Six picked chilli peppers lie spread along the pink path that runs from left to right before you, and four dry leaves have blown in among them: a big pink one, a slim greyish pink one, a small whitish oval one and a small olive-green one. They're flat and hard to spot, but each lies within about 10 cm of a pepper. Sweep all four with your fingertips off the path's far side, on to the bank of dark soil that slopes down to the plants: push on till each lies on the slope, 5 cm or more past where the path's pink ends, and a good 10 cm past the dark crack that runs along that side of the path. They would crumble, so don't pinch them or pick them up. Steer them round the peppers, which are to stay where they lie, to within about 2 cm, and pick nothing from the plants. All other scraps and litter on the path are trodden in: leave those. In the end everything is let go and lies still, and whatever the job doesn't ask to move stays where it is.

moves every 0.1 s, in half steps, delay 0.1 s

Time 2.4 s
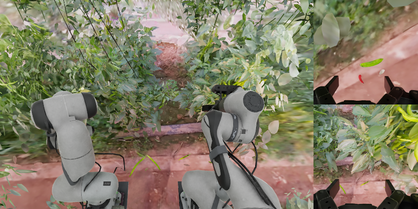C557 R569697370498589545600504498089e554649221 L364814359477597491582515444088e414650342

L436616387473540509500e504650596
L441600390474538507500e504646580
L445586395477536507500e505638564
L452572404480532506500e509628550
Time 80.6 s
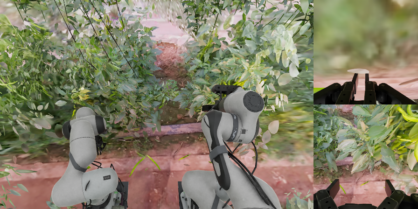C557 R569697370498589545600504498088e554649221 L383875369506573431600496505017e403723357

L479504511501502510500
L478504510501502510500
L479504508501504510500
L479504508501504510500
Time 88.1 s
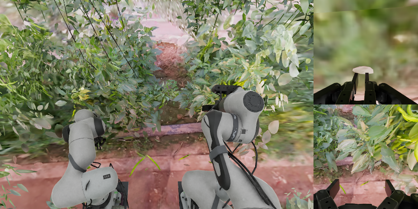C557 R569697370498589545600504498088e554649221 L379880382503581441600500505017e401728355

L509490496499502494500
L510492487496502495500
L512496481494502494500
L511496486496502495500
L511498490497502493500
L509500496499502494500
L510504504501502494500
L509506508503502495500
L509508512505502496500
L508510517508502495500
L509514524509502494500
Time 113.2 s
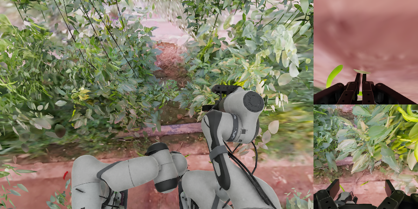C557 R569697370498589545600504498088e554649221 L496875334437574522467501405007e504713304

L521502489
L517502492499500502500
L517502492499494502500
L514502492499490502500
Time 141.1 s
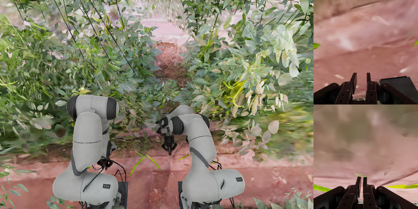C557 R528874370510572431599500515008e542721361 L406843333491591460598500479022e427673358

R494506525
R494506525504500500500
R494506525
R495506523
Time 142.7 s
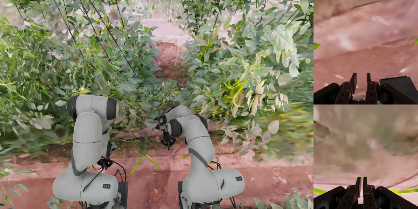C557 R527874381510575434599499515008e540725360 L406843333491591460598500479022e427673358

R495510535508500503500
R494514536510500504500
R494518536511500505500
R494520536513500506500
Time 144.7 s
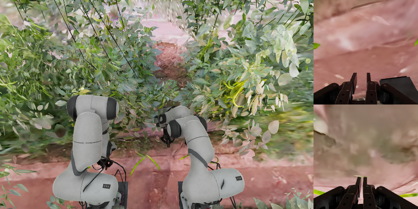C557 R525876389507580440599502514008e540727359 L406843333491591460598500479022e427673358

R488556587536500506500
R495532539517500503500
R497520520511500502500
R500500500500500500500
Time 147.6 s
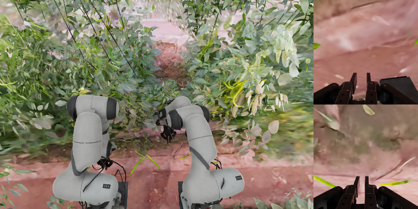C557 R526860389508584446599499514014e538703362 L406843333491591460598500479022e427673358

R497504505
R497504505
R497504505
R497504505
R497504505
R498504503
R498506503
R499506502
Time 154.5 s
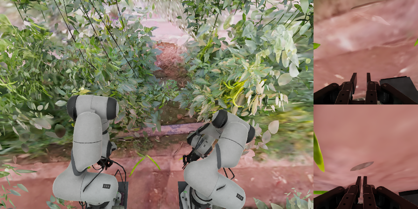C557 R554873341450572452568499427007e595710354 L406843333491591460598500479022e427673358

R505510496501494503500
R505508496501494503500
R505508496501494503500
R503506495501494503500
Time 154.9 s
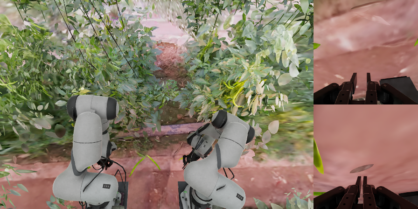C557 R554874341450572452568499427007e595711354 L406843333491591460598500479022e427673358

R500504496
R500502496
R499502497
hold
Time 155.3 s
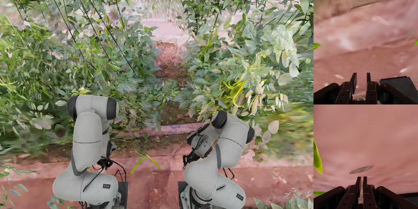C557 R554875341450572451570500428007e595711354 L406843333491591460598500479022e427673358

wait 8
R502502501
R503502502
R507502504
R507502507
R513502510
R515502514
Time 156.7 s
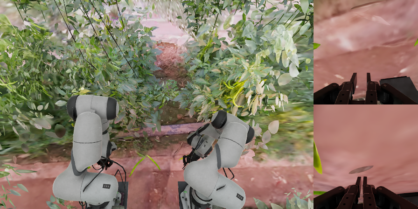C557 R554875341450571451570500429007e595711354 L406843333491591460598500479022e427673358

R519502519
R522502521
R523502524
R523502524
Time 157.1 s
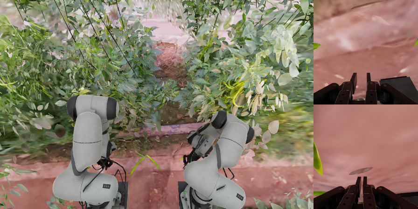C557 R556875342450571450570500429007e595712354 L406843333491591460598500479022e427673358

R523502524
R524502526
R524502526
R525502528
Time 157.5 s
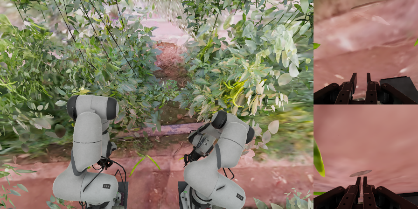C557 R557875343450571450570499429007e595712354 L406843333491591460598500479022e427673358

R525502528
R524502526
R525502528
R525502528
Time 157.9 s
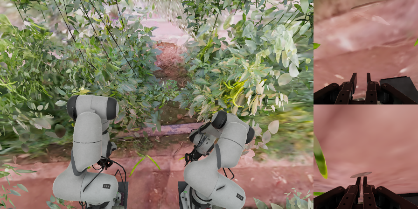C557 R559875345450571450570499429007e595712354 L406843333491591460598500479022e427673358

R525502528
R525502528
R525504528
R525504528
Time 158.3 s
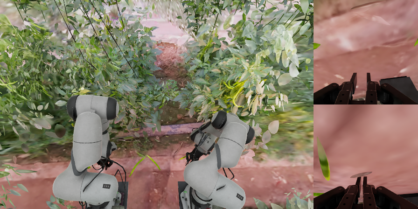C557 R561874347450571450570499429007e595712354 L406843333491591460598500479022e427673358

R525504528503508499500
R523504528503514499500
R523504528503518499500e515502491
R523504531503524499500e522502488
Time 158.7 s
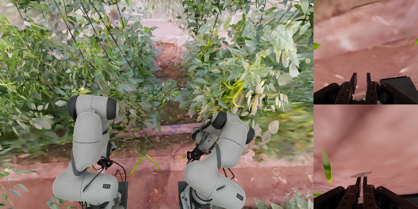C557 R564874349449571451569499428007e596712353 L406843333491591460598500479022e427673358

R525504532503526499500
R525504535503528499500
R527504533506522499500
R525504532504518500500
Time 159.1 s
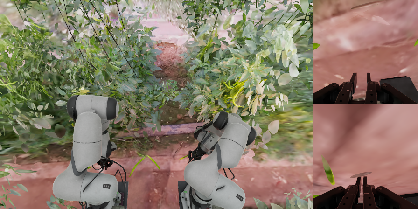C557 R566874351446571455563498422007e598712352 L406843333491591460598500479022e427673358

R523504531504514500500
R522504533504510500500
R520504532503510499500
R523504531503508499500
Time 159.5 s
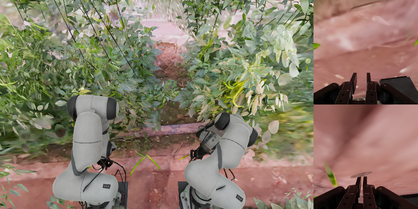C557 R569874353445571456561499421007e599712351 L406843333491591460598500479022e427673358

R518504528503508499500
R519504526503508499500
R519504526503508499500
R517504522503508499500
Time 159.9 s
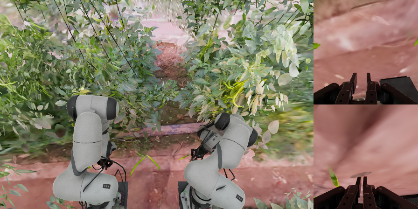C557 R570874355445571456561499421007e599713351 L406843333491591460598500479022e427673358

R518504523503508499500
R520504524503508499500
R518504523503508499500
R516504519503508499500
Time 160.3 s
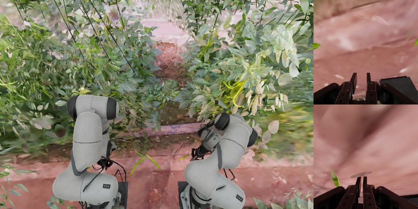C557 R572874356445571456561499421007e599713351 L406843333491591460598500479022e427673358

R513504517503508499500
R511504516503508499500
R509504515503508499500
R509504515503508499500
R508504514503508499500
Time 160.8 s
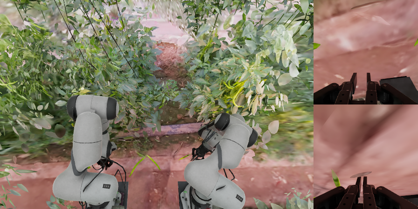C557 R573874357444571456561499421007e599713351 L406843333491591460598500479022e427673358

R506504513503508499500
R504504512503506499500
R503504511503506499500
R501504510
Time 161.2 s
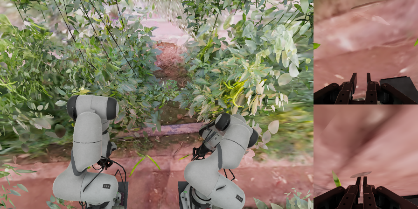C557 R573874357444571457560499420007e600714351 L406843333491591460598500479022e427673358

R499504509
R499504509
R499504509
R499504509
R499504509
R499504509
R499504509
R499504509
R501504510
R503504511
R506504513
R508504514503502499500
R511504516503494499500
R514504516503488499500
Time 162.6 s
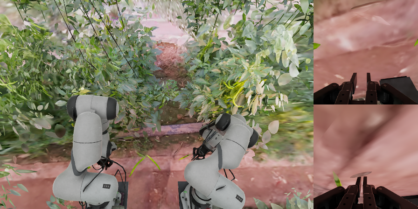C557 R574874358444571458559499419007e600714350 L406843333491591460598500479022e427673358

R517504515503480499500
R518504513501472498500
R520504513501466498500
R523504512501460498500
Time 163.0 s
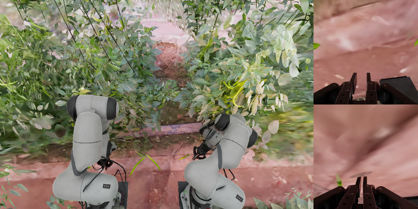C557 R576874360447571454566500424007e598715351 L406843333491591460598500479022e427673358

R523504512501458498500
R523504512501456498500
R523504512501456498500
R523504512500456500500
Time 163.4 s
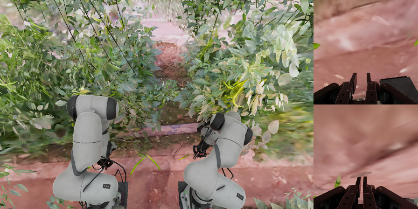C557 R578874362457572445578500438007e593716354 L406843333491591460598500479022e427673358

R523504512500456500500
R524504515500454500500
R524504515501454498500
R523504517501454498500
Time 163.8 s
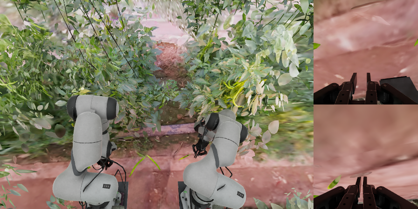C557 R581874364468571438589500455007e588718356 L406843333491591460598500479022e427673358

R522504518501454498500
R522504518501452498500
R519504519501454498500
R518504521501454498500
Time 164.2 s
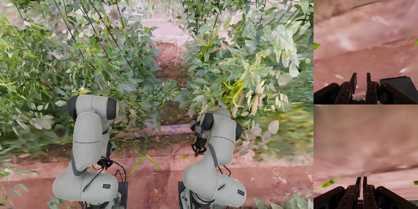C557 R582874366482572433597500474007e582719358 L406843333491591460598500479022e427673358

R517504522501454498500
R517504525501454498500
R515504526501454498500
R514504527500456500500
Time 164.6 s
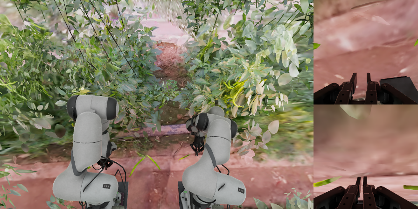C557 R584874369497572431600500495007e576720360 L406843333491591460598500479022e427673358

R511504528500458500500
R510504530500462500500
R510504522500472500500
R505504522502478501500
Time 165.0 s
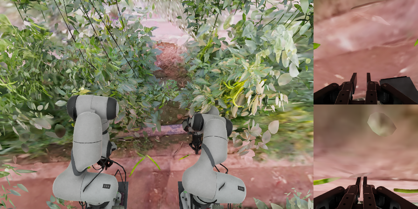C557 R585874372509572431599499512007e571721361 L406843333491591460598500479022e427673358

R505504522502482501500
R505504522502484501500
R502504523502488501500
R500504523502490501500
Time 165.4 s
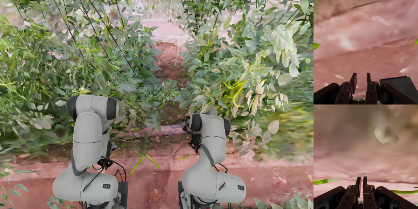C557 R585874374512572431599500517007e570722361 L406843333491591460598500479022e427673358

R500504519502492501500
R500504514502494501500
R499504509502494501500
R500504507502494501500
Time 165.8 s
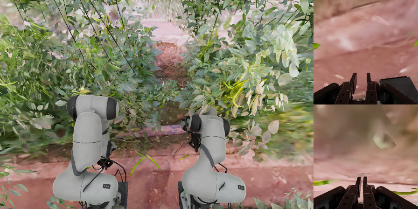C557 R585874376512572432598500517007e569722361 L406843333491591460598500479022e427673358

R499504506502494501500
R499504506502494501500
R499504506
R499504506
R500504504
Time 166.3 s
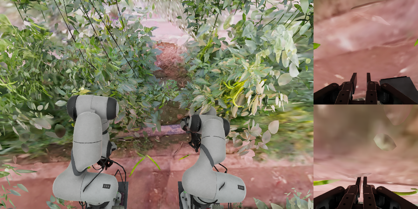C557 R585874376513572432598500519007e569723361 L406843333491591460598500479022e427673358

R500504504
R500504504
R500504504
R500504504
R500504504
R499504506
R499504509
R498504511
R497504512
R496504514
R495504516503498499500
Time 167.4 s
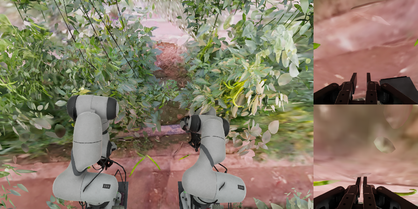C557 R585874377514572432598500520007e568723361 L406843333491591460598500479022e427673358

R493504519
R492504521504500500500
R491504522
R490504524
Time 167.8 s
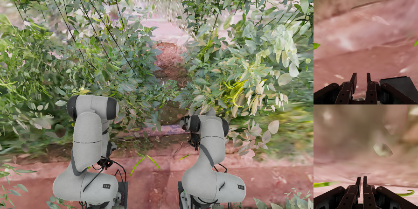C557 R585874380515573433598499520007e568724361 L406843333491591460598500479022e427673358

R488504523503502502500
R488504523505502503500
R487504520
R485504521
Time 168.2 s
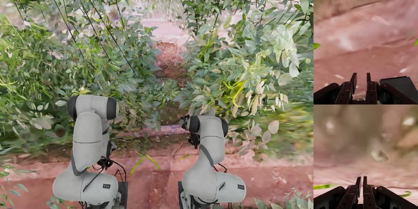C557 R585874383515574435598498521007e567724361 L406843333491591460598500479022e427673358

R485504521504502505500
R485504521504502505500
R483506520504502505500
R482506522505502503500
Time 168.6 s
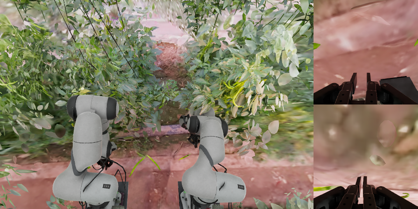C557 R585874386515575436598498521007e567725360 L406843333491591460598500479022e427673358

R482506522504504505500
R482506522504504505500
R482506522506504506500
R480506521505504508500
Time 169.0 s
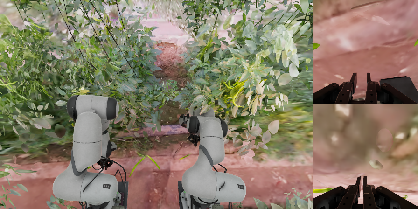C557 R584874389515577437598498521007e567726360 L406843333491591460598500479022e427673358

R480510521506504509500
R480514521507504511500
R480518521509504512500
R479520522509506515500
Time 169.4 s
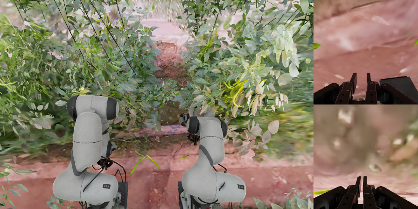C557 R584875391515578439597499523007e567727360 L406843333491591460598500479022e427673358

R479522522512508515500
R479524522510508514500
R484516514507508511500
R484514511507506511500
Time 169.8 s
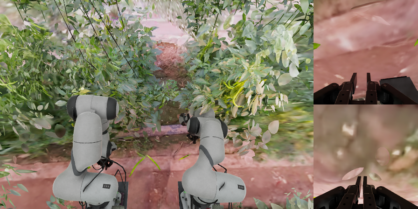C557 R583877396512582444597501522007e568728359 L406843333491591460598500479022e427673358

R484514511505506510500
R483512508505506510500
R483512508506506509500
R483512508506506509500
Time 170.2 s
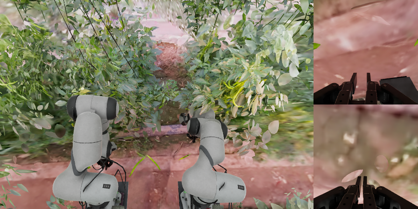C557 R582879399511584447597501523007e568729359 L406843333491591460598500479022e427673358

R483512508506506509500
R484512507506508509500
R484512507505508510500
R500500500500500500500
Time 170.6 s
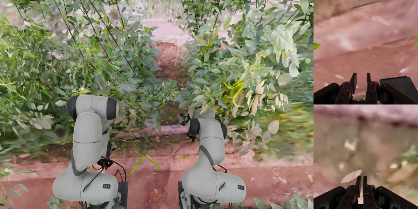C557 R581880402511586450597501523007e568730359 L406843333491591460598500479022e427673358

R500500500
R500498496
R499498494
R500496493
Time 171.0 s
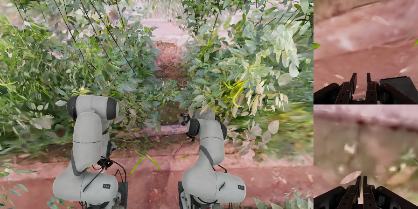C557 R581880403511587451597501523007e568731358 L406843333491591460598500479022e427673358

R499496490
R500496488
R500494488
R500494488
R500468488
R500442488
R500444488
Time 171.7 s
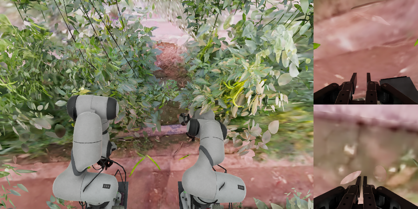C557 R581880402511586451597501523007e568730359 L406843333491591460598500479022e427673358

R501446494
R502456497
R502466497
R503472495
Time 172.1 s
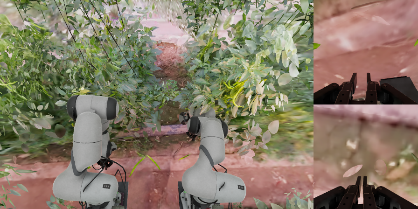C557 R581877402511586450597501523007e568726360 L406843333491591460598500479022e427673358

R502474497
R502478497
R499484494
R499494490
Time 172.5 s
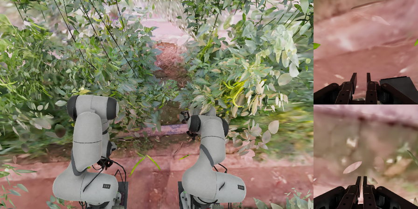C557 R582873403511586450597501523007e568723361 L406843333491591460598500479022e427673358

R499502490
R500506493
R499506497
R501504503
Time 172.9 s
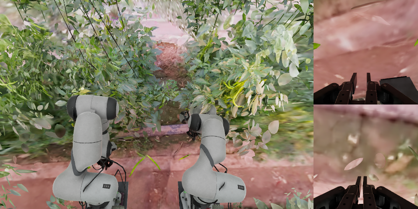C557 R581873401511585449597502524007e568721361 L406843333491591460598500479022e427673358

R501504506
R500502504
R500502504
R499502506
